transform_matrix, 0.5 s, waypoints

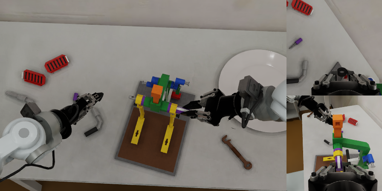R 469 -83 238, 14 69 -71, 98 -21 -1, 18. L 519 165 171, 69 -40 -60, 36 -54 77, 27. Camera 113 -1 1092, 42 3 -91, 8 -100 0
right matrix: 0.154 0.978 0.143 0.469 0.693 -0.210 0.690 -0.083 0.704 -0.007 -0.710 0.238; gripper: 0.018
left matrix: 0.629 0.358 0.690 0.519 0.744 -0.535 -0.401 0.165 0.226 0.765 -0.603 0.171; gripper: 0.027

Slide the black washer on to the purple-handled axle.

right matrix: 0.153 0.978 0.143 0.469 0.693 -0.209 0.690 -0.083 0.704 -0.006 -0.710 0.238; gripper: 0.000
left matrix: 0.606 0.470 0.642 0.503 0.780 -0.189 -0.597 0.107 -0.159 0.862 -0.480 0.220; gripper: 0.000
